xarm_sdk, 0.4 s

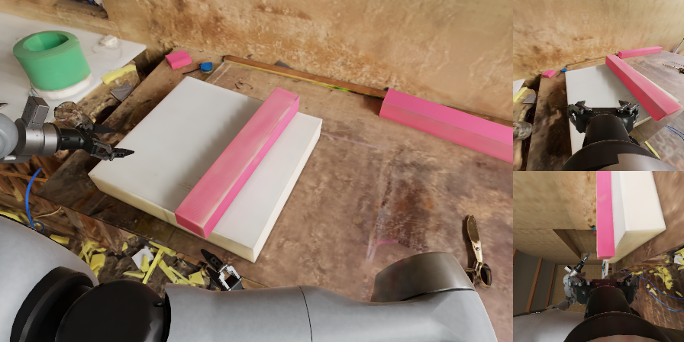R 239 -170 144, 48 88 0, 0 0 -100, 101. L 459 132 226, 67 -42 -61, -53 -85 0, 102. Camera -31 -373 883, 59 17 -79, 28 -96 0
right.set_servo_cartesian([239.1, -170.5, 144.3, -89.8, -0.1, -28.8])
right.set_gripper_position(845)
left.set_servo_cartesian([458.7, 131.9, 226.2, 179.9, -52.2, -31.9])
left.set_gripper_position(850)

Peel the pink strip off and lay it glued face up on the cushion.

finish()
